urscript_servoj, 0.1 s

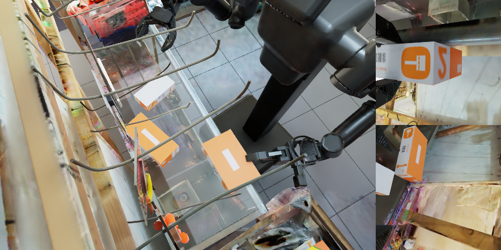R joints 14 -13 -44 -153 -8 64 63, 386 -328 206, 83 41 -38, 45 -90 0, 103. L joints 48 18 14 -117 100 28 -27, 303 208 29, 88 -47 0, 0 0 100, 54. Camera 631 282 956, -23 -32 -92, -82 58 0
servoj([0.2523, -0.2220, -0.7736, -2.6683, -0.1336, 1.1171, 1.1010]) # right
rq_move(0) # right
servoj([0.8380, 0.3191, 0.2387, -2.0386, 1.7498, 0.4881, -0.4740]) # left
rq_move(121) # left

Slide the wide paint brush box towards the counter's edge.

servoj([0.2085, -0.2027, -0.5429, -2.6470, -0.1230, 1.0955, 0.8984]) # right
servoj([0.8425, 0.3356, 0.2271, -2.0400, 1.7567, 0.4689, -0.4770]) # left
rq_move(165) # left
